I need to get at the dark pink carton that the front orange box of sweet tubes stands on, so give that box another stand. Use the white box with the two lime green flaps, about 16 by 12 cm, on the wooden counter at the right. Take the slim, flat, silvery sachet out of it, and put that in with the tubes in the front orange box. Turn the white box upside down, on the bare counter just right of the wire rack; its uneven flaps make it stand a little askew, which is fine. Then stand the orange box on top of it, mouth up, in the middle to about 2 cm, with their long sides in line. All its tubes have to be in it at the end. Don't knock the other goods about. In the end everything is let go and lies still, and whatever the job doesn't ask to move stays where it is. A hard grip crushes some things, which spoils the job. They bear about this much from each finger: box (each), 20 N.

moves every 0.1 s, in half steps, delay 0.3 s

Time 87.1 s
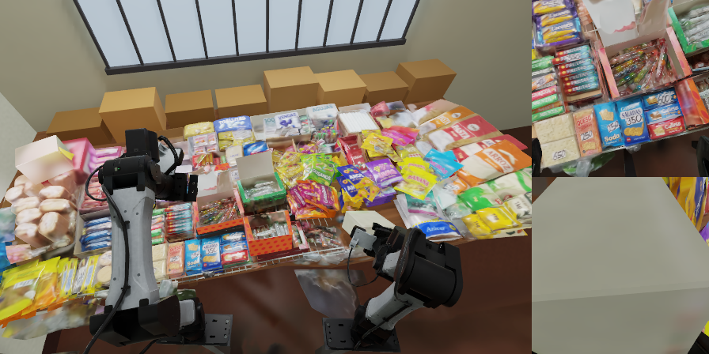C551 R600719359511556582517418554062 L440641352501586551600500499098

R495526503496506489500
R499522508497504493500
R498520512499504496500
R500520514
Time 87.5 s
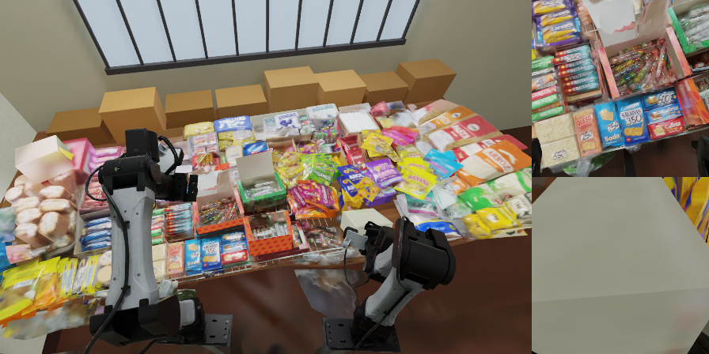C551 R598721361516554583508416553062 L440641352501586551600500499098

R498524514
R498526510496506499500
R498522510498506500514
R500516510500506498500
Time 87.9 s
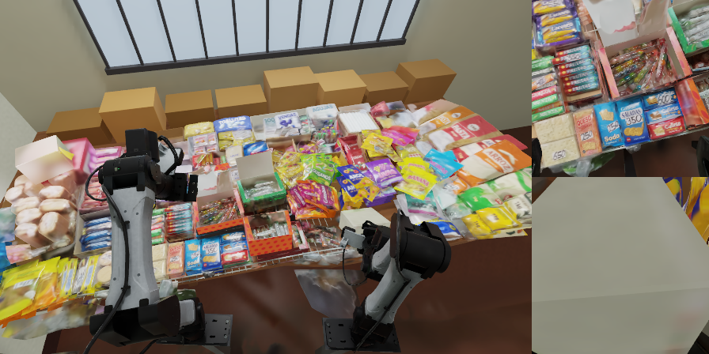C551 R597723363517553583506415553062 L440641352501586551600500499098

R501516508498506500507
R501514504498506502500
R502512502498506502512
R500516500496506501512
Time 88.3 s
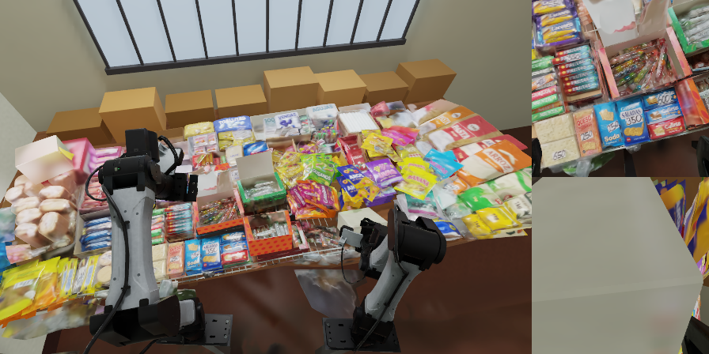C551 R597725366516552584505415552075 L440641352501586551600500499098

R502524500492506501514
R502532500488508498508
R503542496484508497507
R503548492481506495500
